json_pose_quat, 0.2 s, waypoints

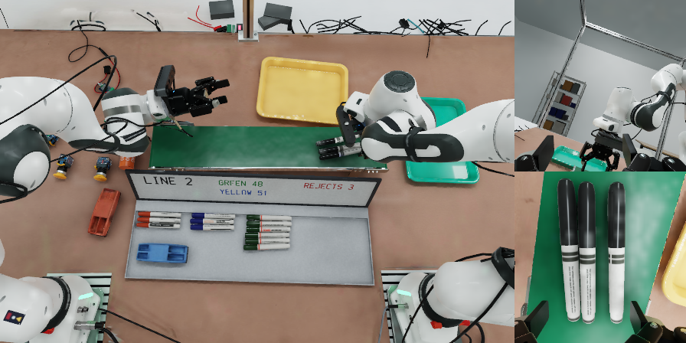R 470 -358 95, 1 -1 -100, 98 19 1, 89. L 545 60 282, 7 -96 29, -94 4 35, 76. Camera 7 3 1092, 34 -3 -94, -1 -100 3
{"right": {"position": [0.470, -0.358, 0.095], "rotation": [0.009, 0.637, 0.771, -0.001], "gripper": 0.089}, "left": {"position": [0.545, 0.060, 0.282], "rotation": [0.646, 0.505, -0.318, 0.476], "gripper": 0.076}}

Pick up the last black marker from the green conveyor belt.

{"right": {"position": [0.475, -0.353, 0.084], "rotation": [-0.002, 0.637, 0.771, -0.001]}, "left": {"position": [0.553, 0.053, 0.279], "rotation": [0.638, 0.510, -0.308, 0.488]}}
